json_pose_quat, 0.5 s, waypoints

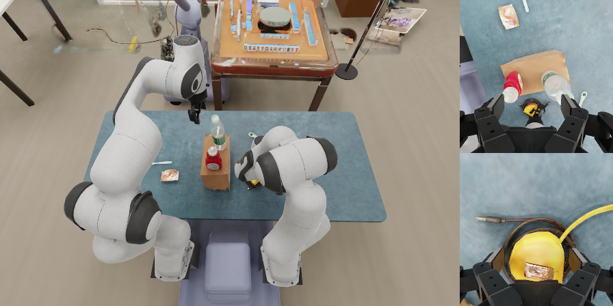R 374 -142 32, 0 -1 -100, -69 -72 1, 80. L 427 116 463, 0 0 -100, 97 -23 0, 70. Camera -185 -37 1224, 50 3 -87, 4 -100 -1
{"right": {"position": [0.374, -0.142, 0.032], "rotation": [0.004, 0.928, -0.372, 0.001], "gripper": 0.080}, "left": {"position": [0.427, 0.116, 0.463], "rotation": [0.001, 0.783, 0.622, -0.002], "gripper": 0.070}}

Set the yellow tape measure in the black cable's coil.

{"right": {"position": [0.374, -0.141, 0.105], "rotation": [0.001, 0.928, -0.373, 0.002]}}
